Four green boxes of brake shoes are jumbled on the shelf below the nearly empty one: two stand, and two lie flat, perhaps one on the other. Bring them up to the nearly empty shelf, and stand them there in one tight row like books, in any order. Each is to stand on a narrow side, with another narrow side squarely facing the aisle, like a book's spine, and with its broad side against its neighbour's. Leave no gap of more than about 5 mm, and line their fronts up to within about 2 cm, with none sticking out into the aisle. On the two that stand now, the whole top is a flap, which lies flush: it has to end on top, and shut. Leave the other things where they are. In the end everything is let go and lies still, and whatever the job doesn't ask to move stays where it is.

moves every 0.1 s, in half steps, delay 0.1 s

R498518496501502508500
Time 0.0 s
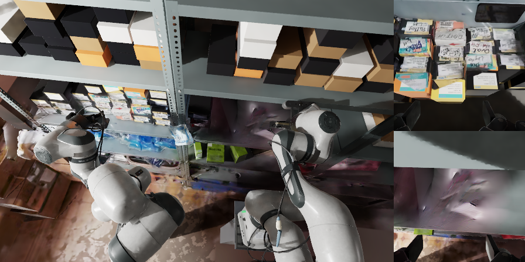C560 R605713380503587548600500494089e585665229 L386710396507552585400500508089e472659264

R495536490499502516500
R491554485498502526490
R488560483499504530490
R488564483495504531487
R488564483493504531495
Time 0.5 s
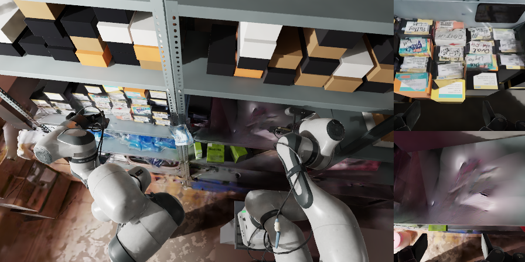C560 R603727376485588546597522490079e588665229 L386710396507552585400500508089e472659264

R491562485488504529490
R491564485486502527494
R491566485482502526491
R489564485480504526500
R491562485478504524492
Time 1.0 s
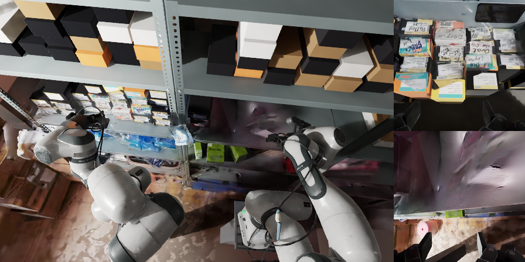C560 R601744371465587534588543481065e593659236 L386710396507552585400500508089e472659264

R491562485476502520495
R493562485473502518493
R491562487473504516500
R485560493479504518495
R478560498486506519500
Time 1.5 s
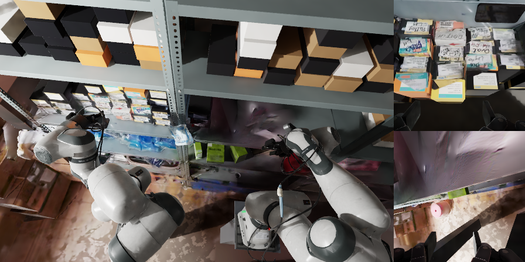C560 R598761366451586515579551467057e601648253 L386710396507552585400500508089e472659264

R469558509498508522500
R461554517508508523500
R456550522514510527500
R456550522516510527500
R458552524520510524500
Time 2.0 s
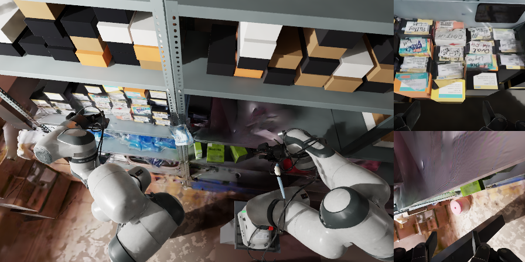C560 R587775370433570526561571466055e615646272 L386710396507552585400500508089e472659264

R456552524520512524500e564508585
R456552524520514524500e578522584
R460552526522514522500
R458552526524514520500
R456554522526516522500
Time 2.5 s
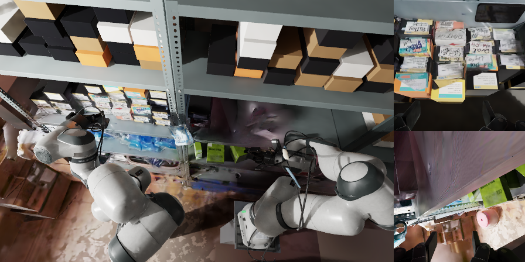C560 R576786375426551543544586474055e635657284 L386710396507552585400500508089e472659264

R460556520526516522500
R466552523526516520500
R464552523528516518500
R458552522527516516500
R462556521525516514500
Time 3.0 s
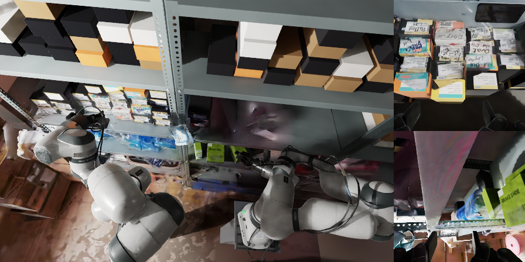C560 R564800380426522564523597493055e664702280 L386710396507552585400500508089e472659264

R468558519523516512500
R479564516517510511500e503604512
R487568513511504509500e501572534
R497572510503496506500
R495568510498494504500
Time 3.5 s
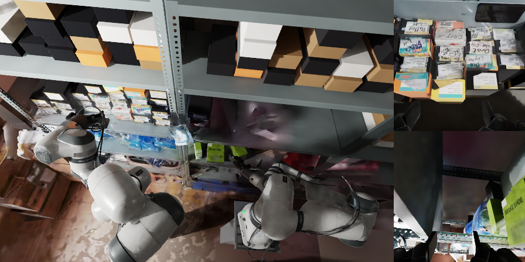C560 R560815383429510570516599502055e667728281 L386710396507552585400500508089e472659264

R503568506496494504500
R506568505497496506500e499524552
R506570505496494504500
R505572506496492504500
R503570506494492505500
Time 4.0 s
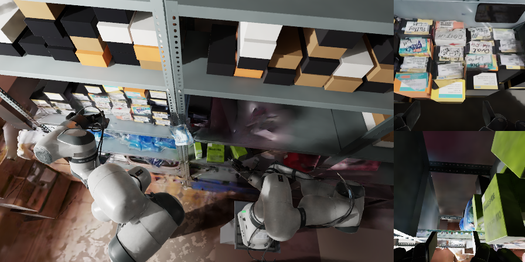C560 R561834385425510565512599498055e666735294 L386710396507552585400500508089e472659264

R506568503496494504500
R504542504
R502536504498496504500e492510541
R502536502496496502500e492506543
R504542504496496502500
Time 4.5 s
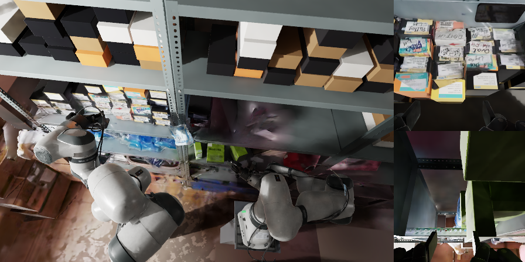C560 R562845385422510562510599496055e664740302 L386710396507552585400500508089e472659264

R500528504
R502520502498498502500
R504520498e494506521
R502518502
R498518502
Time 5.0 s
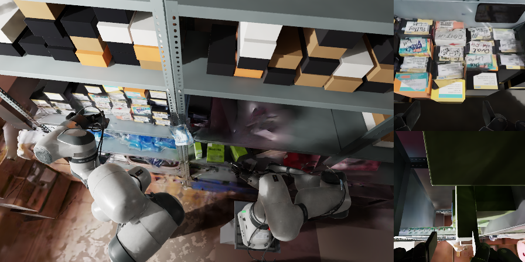C560 R563851385421510560509599495055e662742308 L386710396507552585400500508089e472659264

R500516504498498502500
R504516502e494504519
R502516500
R498512500
R500506502
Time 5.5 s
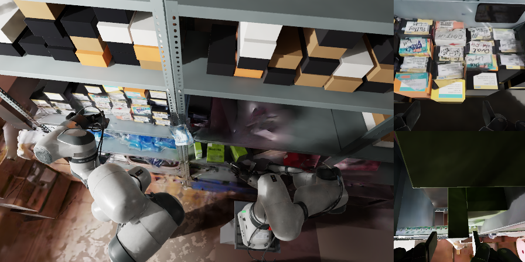C560 R563854386420510559508599494055e661744312 L386710396507552585400500508089e472659264

hold
hold
hold
hold
R481502510
R462504519
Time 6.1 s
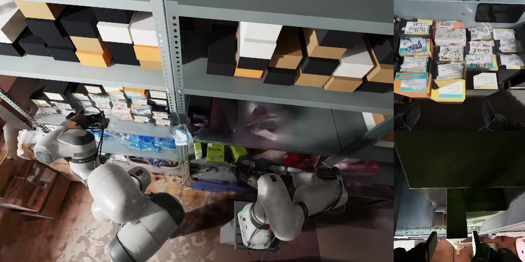C560 R562854386420510560508600494055e660745313 L386710396507552585400500508089e472659264

R454506528
R464508525
R480504522e487502535
R481504516e487496537
R481504514
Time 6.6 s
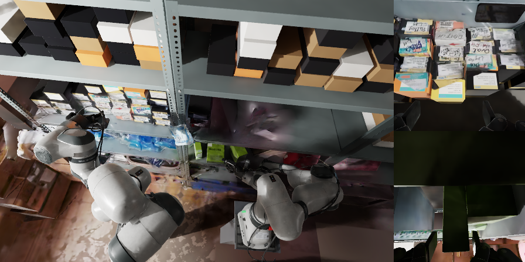C560 R553855392420510560508600494055e657748318 L386710396507552585400500508089e472659264

R487502511
R493500511
R491502509e490494527
R487504511e485492537
R487504511
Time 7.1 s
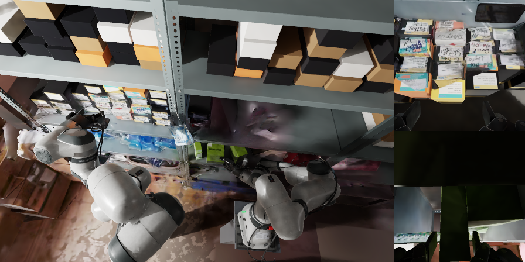C560 R550856394421510560508600494055e655748322 L386710396507552585400500508089e472659264

R493500507
hold
R504498498
hold
hold
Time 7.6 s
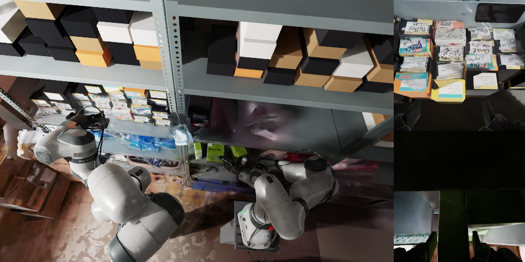C560 R549856395420510560508600494055e654747326 L386710396507552585400500508089e472659264

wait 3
R500488500
R502474500
R502478500500502500460
R504490500500502500460e498480518
R500500500500502500460e490486527
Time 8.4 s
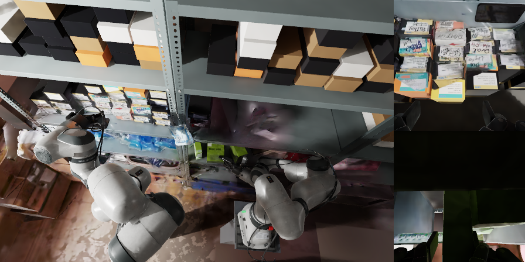C560 R550853395421510560508599494042e655745326 L386710396507552585400500508089e472659264

R498498500500500500460
R504490502500500500465
R512482497500502502466
R522466480496502502466e516458495
R527454468492498503466e522438494
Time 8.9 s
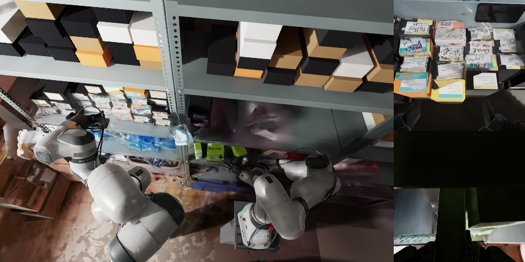C560 R551851393421511560508599492035e656740327 L386710396507552585400500508089e472659264

R533446459486500505490
R534448457480502506490
R533444443473506508490
R535436437467506511490e528410449
R535430437467506511490e525404440
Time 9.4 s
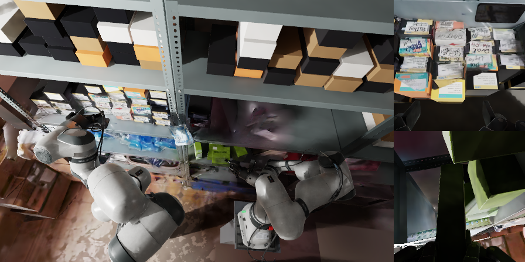C560 R560838380421518559500596471035e661721321 L386710396507552585400500508089e472659264

R539432438467506509490
R541428444467508511490
R546426452469510513490e495388442
R555424465471514515490e490392429
R566422470473518514490
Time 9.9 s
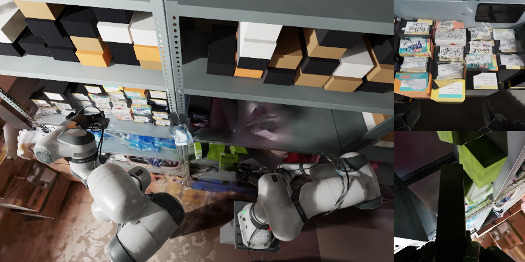C560 R571821367424528559487582444035e661694307 L386710396507552585400500508089e472659264

R572420472475518514490
R566416476475516516490e441374447
R565418480475516516490e431384448
R570420476477520516490
R570418474479520518490
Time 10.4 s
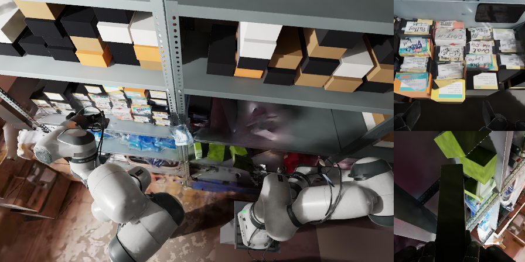C560 R591803360432532565465564432034e647667292 L386710396507552585400500508089e472659264

R564418478477518518490
R567420480475518518490e381408496
R568418476477520518490e377422499
R568420474480520520490
R569418480480520520490
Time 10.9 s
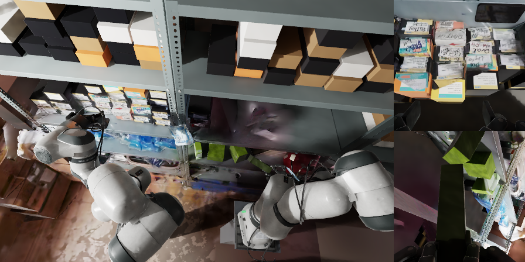C560 R609784353439536570443541429034e620645290 L386710396507552585400500508089e472659264

R567418482480518520490
R571418480481520518490
R568420478484520519490
R567422480484520519490
R553434485487516515490
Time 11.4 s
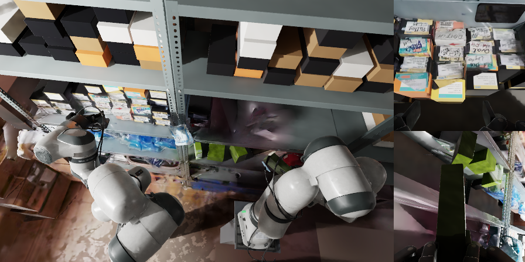C560 R626766346445540573425515436034e598638297 L386710396507552585400500508089e472659264

R543444490491512511490e461500532
R518470498497504506490e482502524
R506484505
R499494508
R501494508
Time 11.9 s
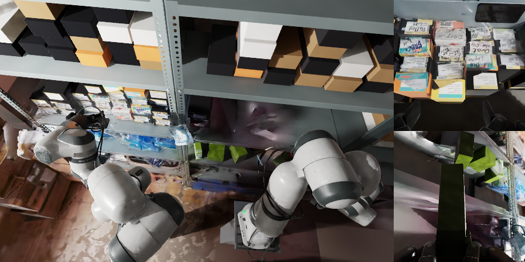C560 R631760344447541574421508439034e592638301 L386710396507552585400500508089e472659264

R503492506
R501492508
R501494506
R500496504
hold
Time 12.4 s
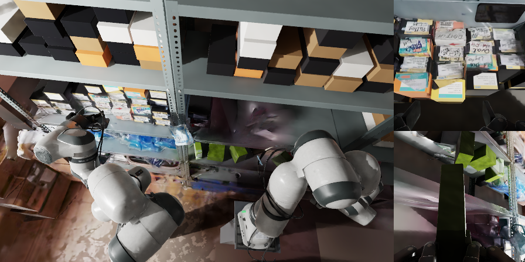C560 R631759345447541574421509439034e592638301 L386710396507552585400500508089e472659264

hold
hold
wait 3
R507498513498508500490
R514494527496516500490
R520490544492526501490
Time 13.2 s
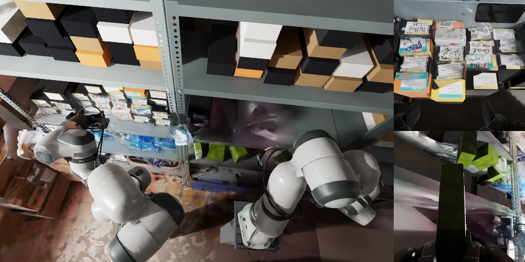C560 R633758347451541577418508444034e588639304 L386710396507552585400500508089e472659264

R523490554490530501490
R527490560490532501490
R527490560488532501490
R529490560490534503490e404534549
R527490560490534503490e397542543
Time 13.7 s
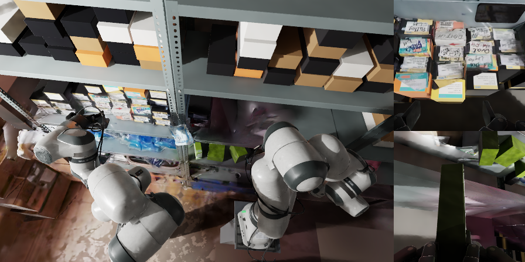C560 R641754362474547584405503469034e568643313 L386710396507552585400500508089e472659264

R527492560490534503490
R529490560490534503490
R523494562492532503490
R520498563494530503490
R514506563496526502490
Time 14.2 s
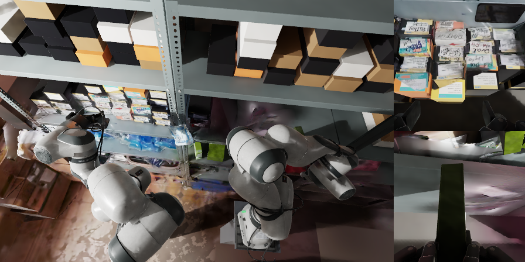C560 R647752379498553585400498499034e546653317 L386710396507552585400500508089e472659264

R508508564496524502490
R505508540498514500490
R505508532498510498490
R506510528500510500490
R503514536498508500490e516488495
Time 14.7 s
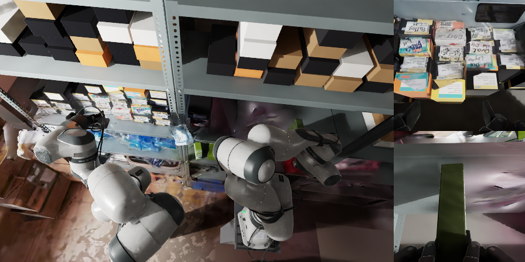C560 R647753389508553584401498510034e541655315 L386710396507552585400500508089e472659264

R500510528498506500490e517484492
R506510518
R505512514
R503514514500502500490
R507510511
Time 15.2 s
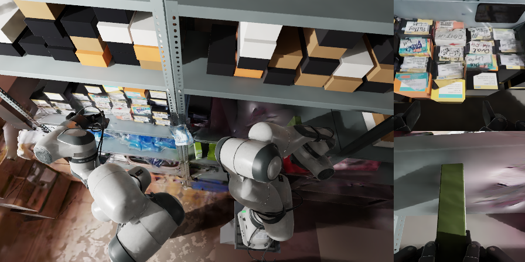C560 R647755394509553584401498513034e543654315 L386710396507552585400500508089e472659264

R505510510
R505512508
R505514506e524484498
R506510501498502500514e522484496
R506504501498502500514
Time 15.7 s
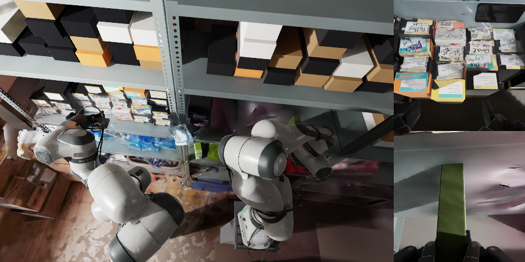C560 R647758396510553584401497513034e546652316 L386710396507552585400500508089e472659264

R502502500498502498514
R498504498498500500508
R500506496
R502506496
R500504496
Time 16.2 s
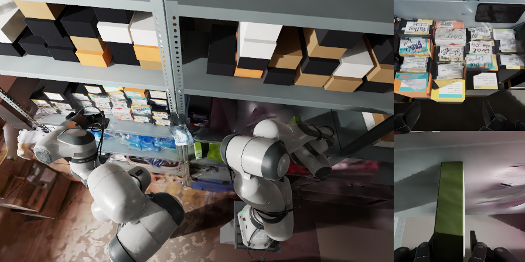C560 R648757396510553584401498514048e548651315 L386710396507552585400500508089e472659264

R500504500
hold
hold
hold
hold
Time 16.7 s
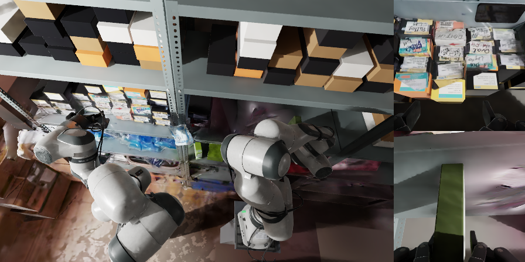C560 R648758395510554584401498514049e546652314 L386710396507552585400500508089e472659264

hold
R499494490500500500508
R496486480500500500508
R493476460500500498519
R486470449498500498513
R485486445492502497531
R484504449485502493522e448526456
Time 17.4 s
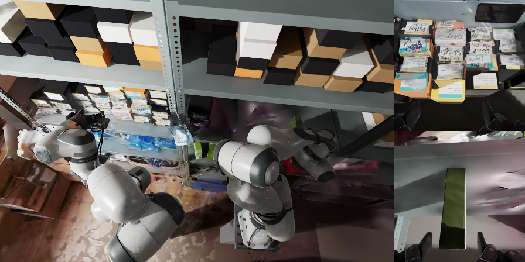C560 R647754386512556582401500514069e539655310 L386710396507552585400500508089e472659264

R485538463477502488520e469516471
R484554473473500486512
R486568481471500488500
R491566485471502490500
R491568487471500490500
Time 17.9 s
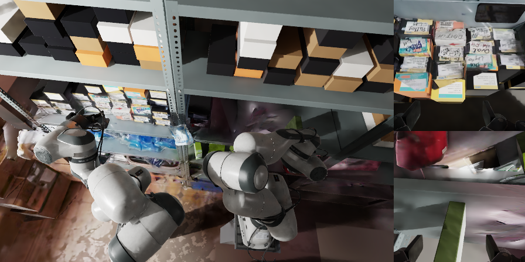C560 R643768378519573566402514512090e534658307 L386710396507552585400500508089e472659264

R489566487469498493500e526484526
R488568483470498497500e539480533
R491566485470498497500
R493568485472496498500
R490570483470496501500
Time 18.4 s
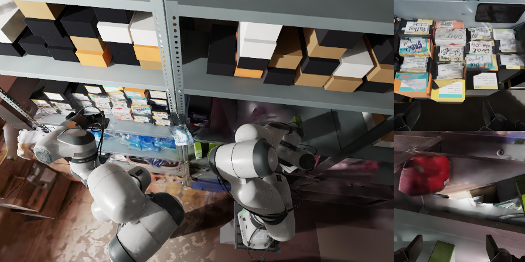C560 R640785374520587544402521504090e541656316 L386710396507552585400500508089e472659264

R488570481470496503500e543496556
R489568485472494502500e545500558
R481566486478492502500
R477564484480490500500
R465562487486486495500
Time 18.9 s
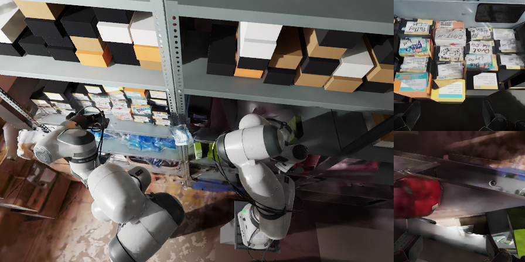C560 R634803369516596524402519490090e544661329 L386710396507552585400500508089e472659264

R459558494489484493500
R457554492493482491500e453550510
R455550494495482488500e452548502
R453548496497482488500
R455550494495482486500
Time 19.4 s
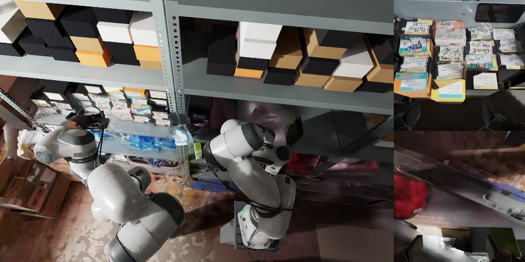C560 R621817368520596521408525471090e532674331 L386710396507552585400500508089e472659264

R455552492495482486500
R455552494495482488500
R455550494493482489500e460550483
R459548496493482489500e467546485
R458548498493482489500
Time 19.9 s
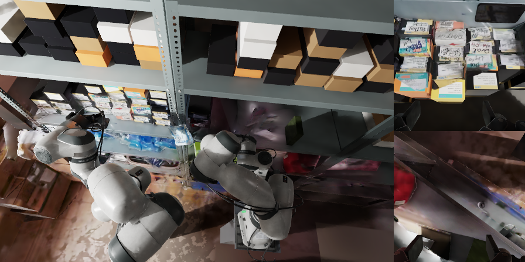C560 R610828367525595519416531455090e521686326 L386710396507552585400500508089e472659264

R459550494493482489500
R457552492491482489500
R455550494491482489500
R457550496491482489500
R459550496491484489500
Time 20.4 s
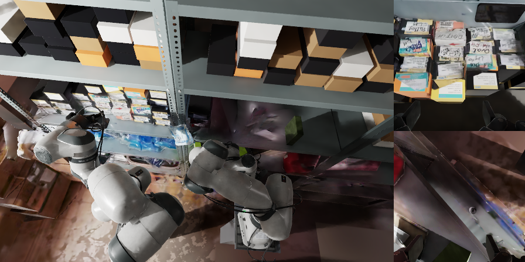C560 R597841366530594516429533438090e514697321 L386710396507552585400500508089e472659264

R459550494489484489500
R457550496489482489500
R456546506489478489500
R457544514489476487500e501534516
R463528531493472485500
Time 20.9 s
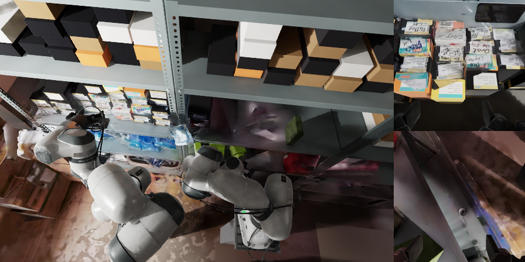C560 R584853367536593513447532422090e511706320 L386710396507552585400500508089e472659264

R468516547496470482500
R475504558498466482500
R475500558500466482500
R477498562501468484500
R477498560501468484500e503522512
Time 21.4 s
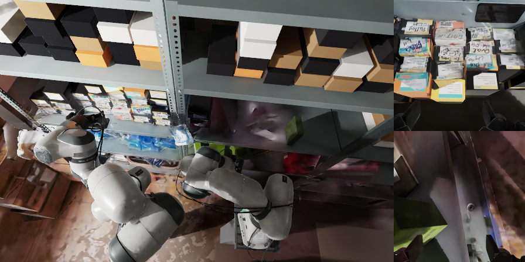C560 R575854382543587525478536409090e511711322 L386710396507552585400500508089e472659264

R477498560502468482500
R477498560502468482500
R475500560502468482500
R477500562503468484500
R479500564503468484500e497540494
